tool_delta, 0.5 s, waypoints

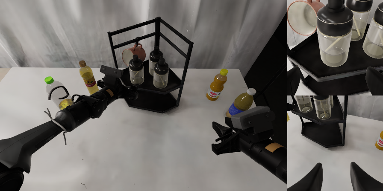R 211 417 220, -30 52 80, 94 0 35, 38. L -83 482 444, 39 44 81, 90 0 -43, 90. Camera 717, -2 79 62, 100 3 0

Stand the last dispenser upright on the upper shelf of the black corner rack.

R500500500500500500501 L462487312500488498501
